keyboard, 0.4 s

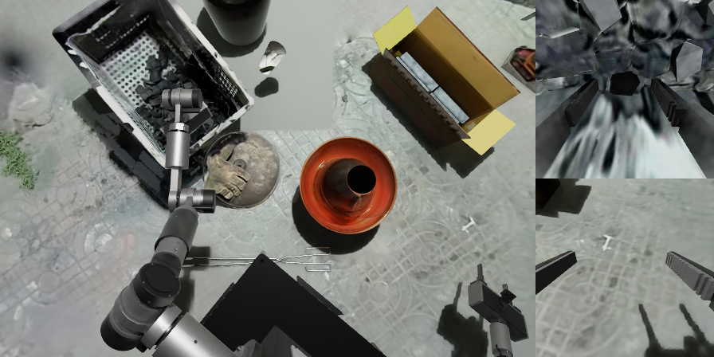R 730 1043 -201, 45 69 56, 77 1 -63, 92. L -251 1132 292, 5 100 -6, 77 0 64, 56. Base. Camera 1238, 0 99 12, 100 0 0

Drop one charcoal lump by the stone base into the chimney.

L> d1 f19 s2 x40
